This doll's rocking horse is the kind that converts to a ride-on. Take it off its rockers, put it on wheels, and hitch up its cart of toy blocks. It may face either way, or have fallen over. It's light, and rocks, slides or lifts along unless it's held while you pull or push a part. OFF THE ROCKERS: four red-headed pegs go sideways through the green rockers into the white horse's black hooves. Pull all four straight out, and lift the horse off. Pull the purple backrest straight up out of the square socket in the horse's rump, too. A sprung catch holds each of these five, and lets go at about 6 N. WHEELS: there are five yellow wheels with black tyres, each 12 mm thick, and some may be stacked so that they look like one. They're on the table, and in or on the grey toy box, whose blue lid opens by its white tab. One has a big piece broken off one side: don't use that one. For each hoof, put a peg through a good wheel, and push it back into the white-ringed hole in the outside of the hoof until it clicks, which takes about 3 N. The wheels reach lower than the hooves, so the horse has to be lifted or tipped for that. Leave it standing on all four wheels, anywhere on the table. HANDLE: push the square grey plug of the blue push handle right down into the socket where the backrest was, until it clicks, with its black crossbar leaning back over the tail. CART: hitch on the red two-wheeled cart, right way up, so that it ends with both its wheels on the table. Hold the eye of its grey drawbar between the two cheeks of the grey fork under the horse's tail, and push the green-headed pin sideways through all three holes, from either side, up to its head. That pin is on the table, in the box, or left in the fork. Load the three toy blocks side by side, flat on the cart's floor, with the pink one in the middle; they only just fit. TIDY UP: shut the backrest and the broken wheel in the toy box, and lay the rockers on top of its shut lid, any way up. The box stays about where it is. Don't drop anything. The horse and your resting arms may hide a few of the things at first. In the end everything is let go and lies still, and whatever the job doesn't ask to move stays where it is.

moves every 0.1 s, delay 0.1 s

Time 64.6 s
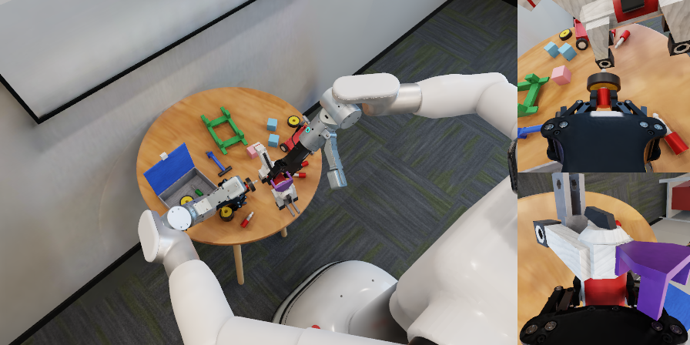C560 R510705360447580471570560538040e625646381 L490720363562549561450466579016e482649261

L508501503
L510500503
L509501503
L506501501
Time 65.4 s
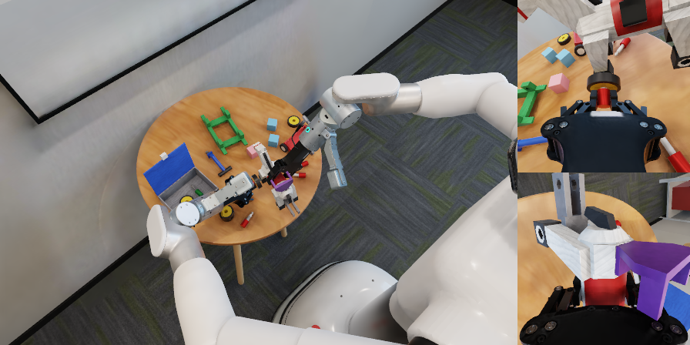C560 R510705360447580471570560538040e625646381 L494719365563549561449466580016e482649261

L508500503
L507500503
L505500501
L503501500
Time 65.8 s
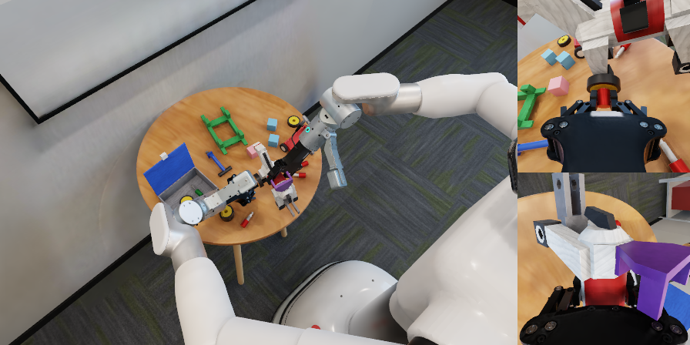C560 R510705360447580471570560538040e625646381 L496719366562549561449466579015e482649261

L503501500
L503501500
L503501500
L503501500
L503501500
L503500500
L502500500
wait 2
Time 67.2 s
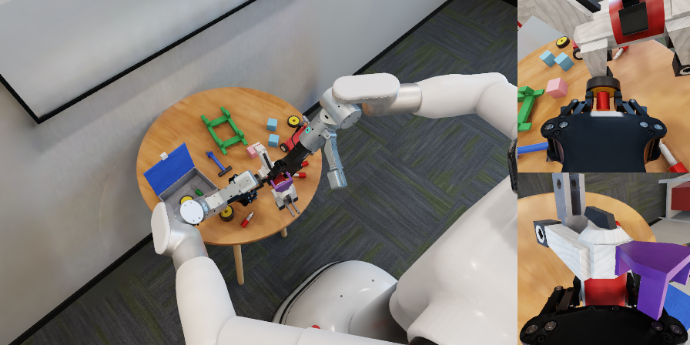C560 R510705359447580471570560538040e625646381 L497719366563549560450466580026e482649261

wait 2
L495497496
L491494492
R500506504497497504490 L487491489
R499511507495494507490 L483489488
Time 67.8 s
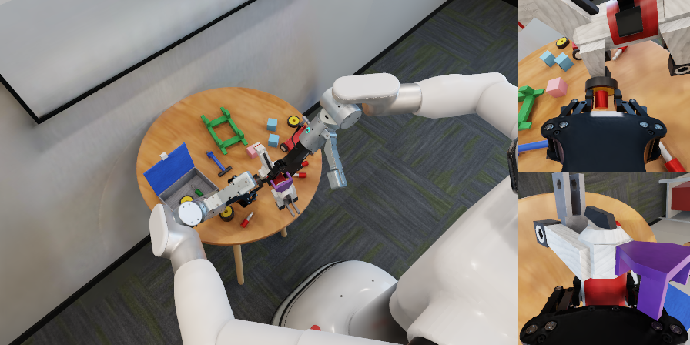C560 R509705359446579470568562539040e625646380 L496718364563549560450467580026e482649259

R502521516492493510490 L485491491
R501525519490490514490 L488493493
R503527519491492511490 L493496496
R502523515492494508490 L495498499
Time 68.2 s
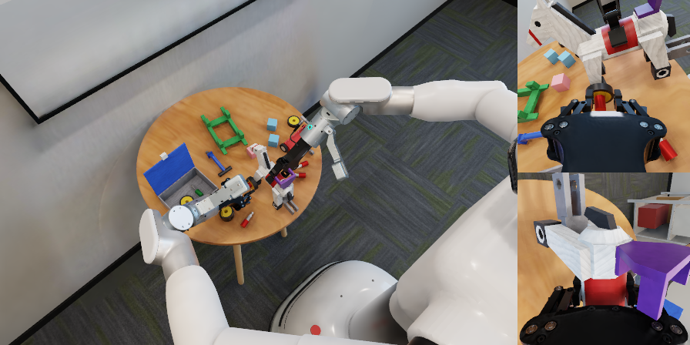C560 R509712363439564453550577540040e625650379 L492715361563549560450467580026e480647256

R499517508495496505490 L497499500
R500516505 L497499500
R500508501 L497499500
R501504500e499496502 L497499500
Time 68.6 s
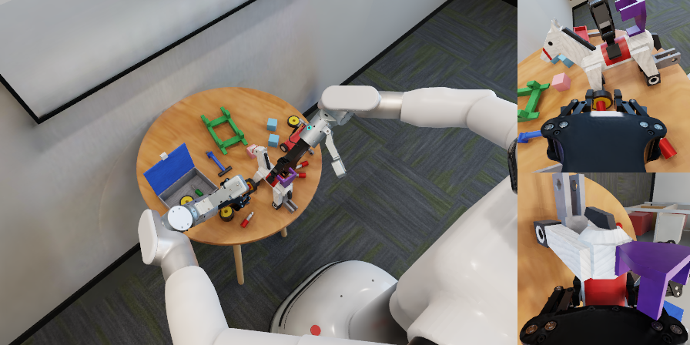C560 R509718366437557447543582537040e621653376 L492715361563549560450467580026e480647256

Re499496503 L497499500
R501501502 L497499500
R500500503 L498499500
R500501502
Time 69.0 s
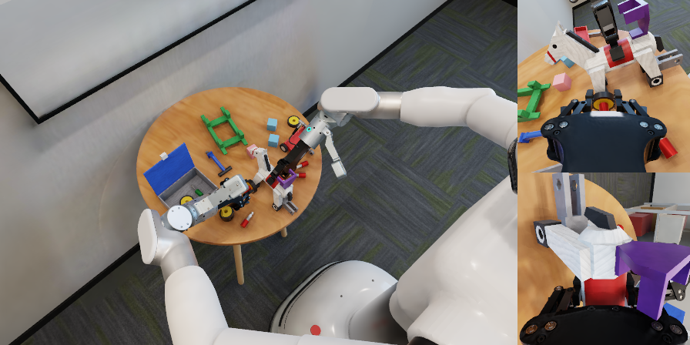C560 R509718366438557446543582537040e621653377 L491715361563549560450466580026e480647256

R500501502
hold
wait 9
R501500500500500500514 L494493499498501505531
R500500500500500500512 L488485498496503510531
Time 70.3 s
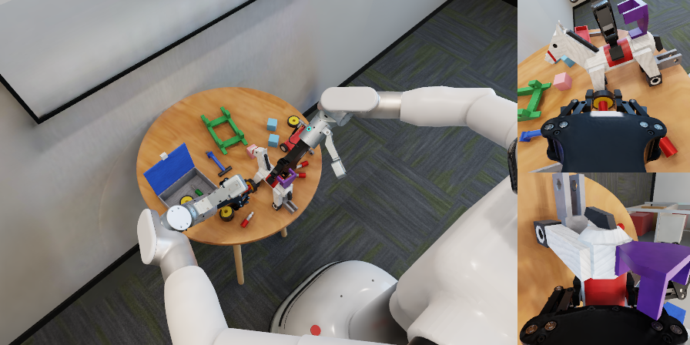C560 R509718366438557447543582537040e621652377 L491715361562550560450467580031e479646256

R507494506500500500510 L477474499494507519520
R513488511 L470470498492510526500
R523480520499502499477 L466474501492511529500
R529473525498504498477e529478514 L466484500491512530500
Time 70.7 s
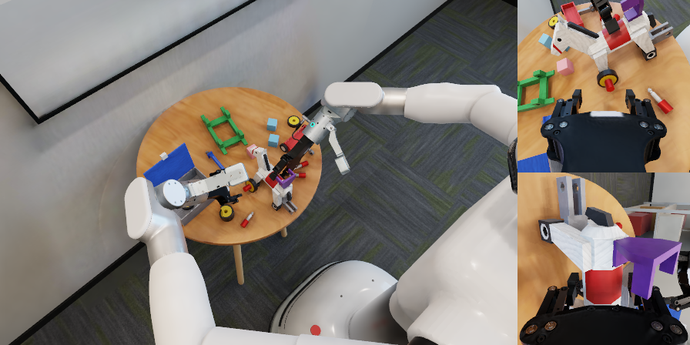C560 R513715369437556446543583536047e625650378 L481707359549573547470464588056e475636256

R526480520490516494485e538481511 L468493499490512529500
R520490511484527489500 L470496501490512529500
R521502502481529487500 L470501500489511529500
R521506499480529487500 L471504500489512529500
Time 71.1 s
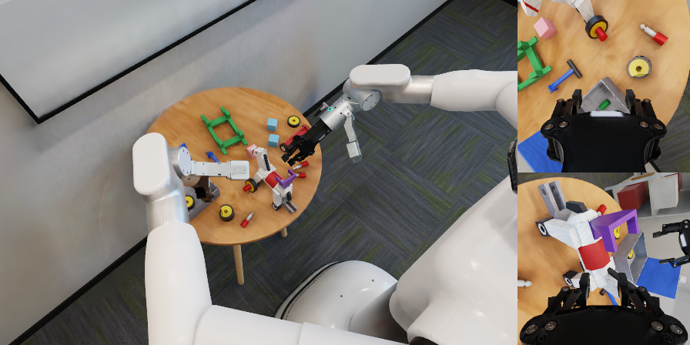C560 R520706376428553456557582506029e639645381 L465706358518594528500471596056e475626263

R521508499479529487500 L471518499490512528500
R521508499479529488500 L472531499490511527500e509495526
R520508500479529488500 L480540498491508521500e511503526
R519509499479529487500 L484540498492507517500
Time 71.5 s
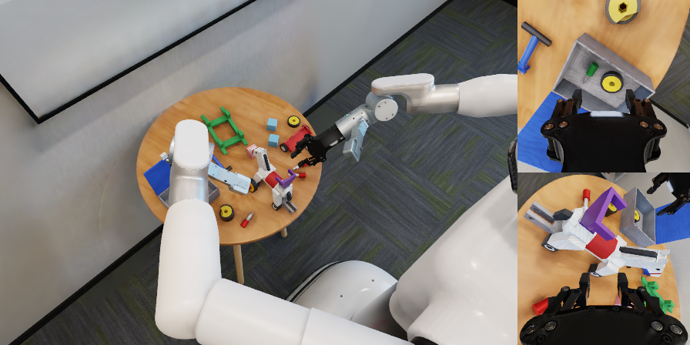C560 R526708378421555474560565454029e652644378 L452714357482597515523489597056e477624272

R518509499480530488500 L491532498495505511500
R517508499480530489500 L497525497496503506500
R518511498479529489500 L498512498498501503500
R517512499479529489500 L501506499
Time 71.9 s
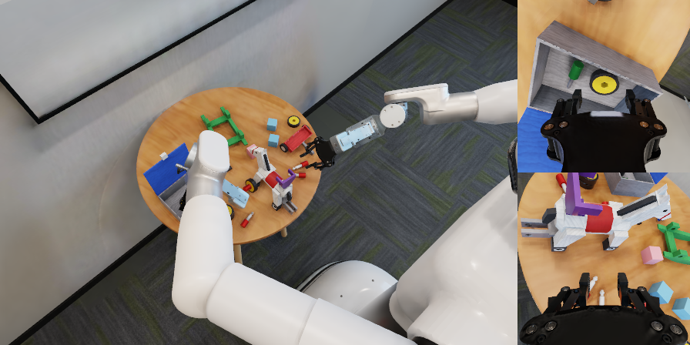C560 R533711379423563492538536415029e660644375 L448724357468594511529499596056e481627278

R516520499480528489500 L502503499
R515526498481527489500 L502503499
R507529496485520492500e495525488 L502503499
R498527497490513495500e490525489 L502503499
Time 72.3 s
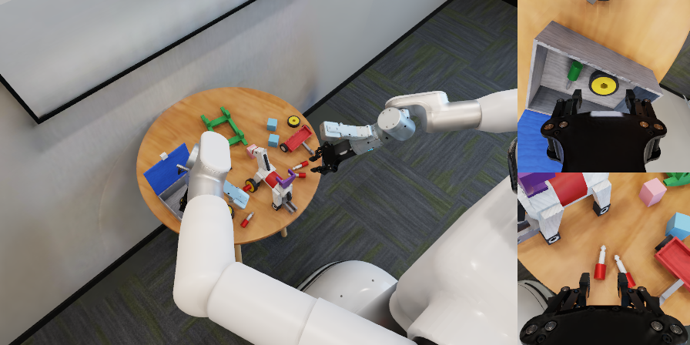C560 R539720380433574503502506400029e661649373 L448725357467594511529499596056e481627278

R494522498494507498500 L501503499
R492515498 L501503499
R495507499 L501502500
R499504497 L501502500
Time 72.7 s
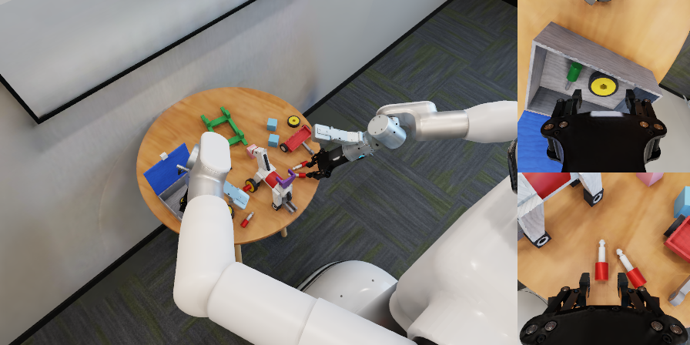C560 R537727380435576504493500400029e657655370 L448725357467594511529499596056e481627278

R500501498 L501502500
R501501498 L501502499
R501501499 L501501499
R501501499 L501501499
R501501499
R501501499
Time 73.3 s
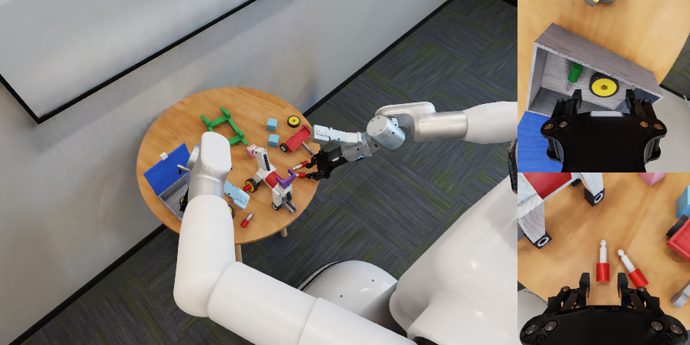C560 R537727380435576504493500400029e657656370 L448725357468594511529499596056e481627278

R501501499
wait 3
R497506498500497499500 L499506501
R494510498500493499500 L497512502
R490510499500494500500 L496515502
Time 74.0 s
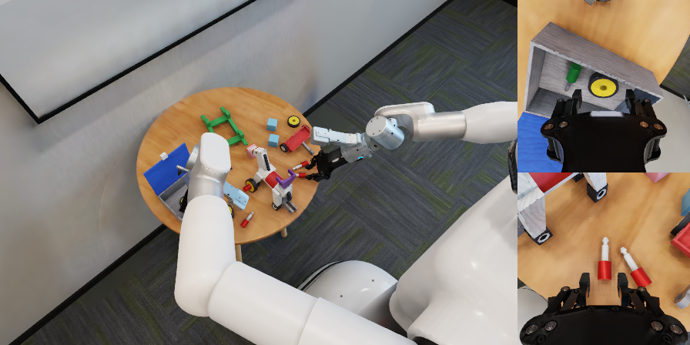C560 R536729379436577501497499400029e656656370 L447727357468594511529499596056e482628279

R490510501501495501500 L497515502
R491508499500497500500 L497512501
R493506500 L498510501
R495502500500500500471 L499505501500500500460
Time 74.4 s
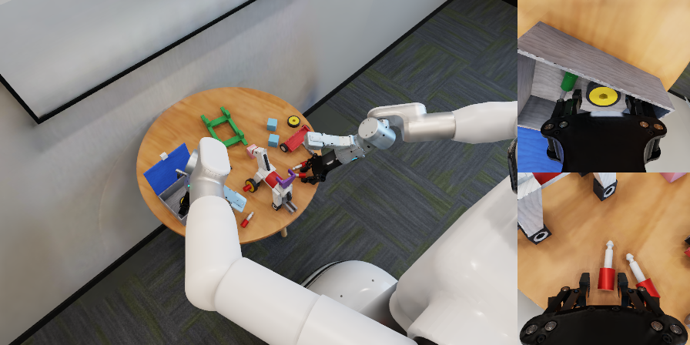C560 R533733379436577498503500400029e652657371 L446732357468594511529499596056e484631281

R498501499500500501471 L501502501500500500460
R498499500500500501483 L501500501500500500460
R500500500500500500485 L501500501500500500460
R500500500500500500485 L501500502500500500460
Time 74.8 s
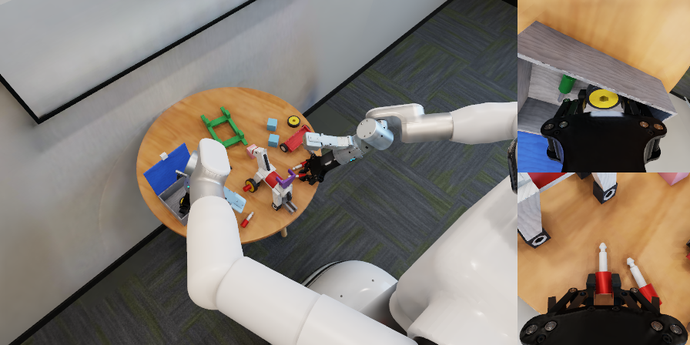C560 R532734379435576498503500400016e651657371 L445733357468594510529499596043e484632281

R499499500500500500485 L501500502500500500460
R500491500 L501490501
R500483500 L501481500
R494470500500497502490 L499469503
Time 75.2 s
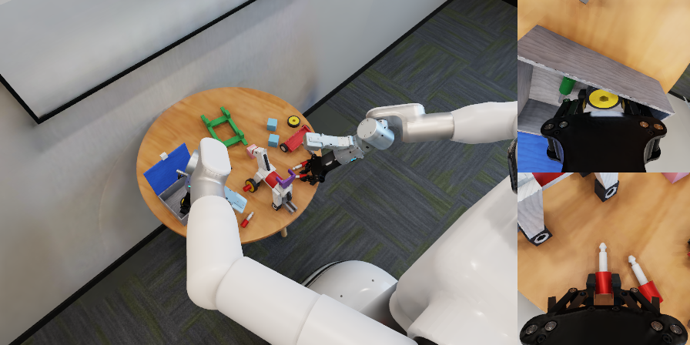C560 R533732378436577497503499400016e651656372 L446731357468594510529500596043e484631281

R490463501500493504490 L498463503
R483452500499486507490 L511465507507501493490
R478446500499480509490 L523470509511502487490
R477446501499480509490 L532474508514503482490
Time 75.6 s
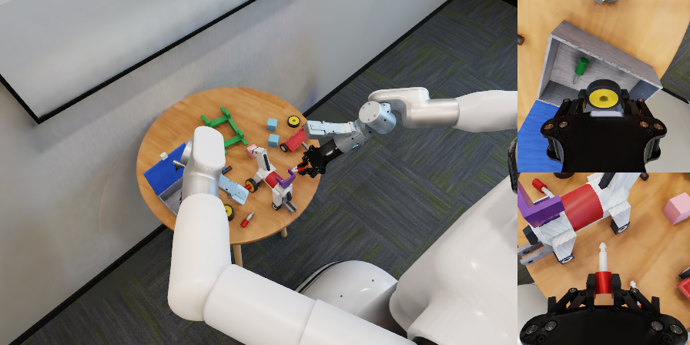C560 R529717376432572485519497402015e651651375 L450719358475596515530493595043e479625275

R478450502499481509490 L539475510517503479490
R481459501499484508490 L541475510518502478490
R485467502500488506490 L543476509517502477490
R489476500500492504490 L545478508517503477490
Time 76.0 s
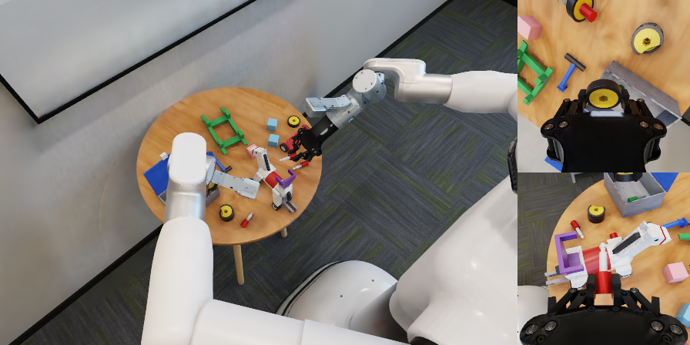C560 R522699376431564465544498410015e644645380 L467709362506592538527462589043e474623262

R491481500500494503490 L544479507517503477490
R495490500500497502490 L544480507517503477490
R497496501 L544480507517503477490
L543481506516503477490
